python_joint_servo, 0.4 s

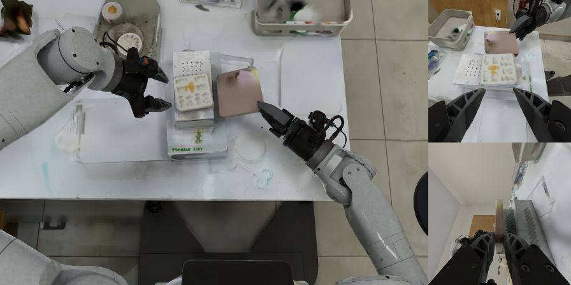R joints -102 -52 76 -108 119 26 8, 417 -76 138, 65 76 0, 0 0 -100, 15. L joints 152 34 -140 -97 -62 20 -49, 437 137 182, 8 -57 -82, -99 -15 0, 52. Camera 93 26 1042, 26 0 -97, 1 -100 0
right.servo_j([-1.789, -0.900, 1.323, -1.883, 2.071, 0.452, 0.146])
right.gripper.move(0.015)
left.servo_j([2.649, 0.588, -2.442, -1.693, -1.085, 0.350, -0.848])
left.gripper.move(0.052)

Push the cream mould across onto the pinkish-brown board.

right.servo_j([-1.797, -0.913, 1.313, -1.899, 2.057, 0.439, 0.136])
right.gripper.move(0.000)
left.servo_j([2.670, 0.590, -2.439, -1.692, -1.081, 0.335, -0.830])
left.gripper.move(0.051)
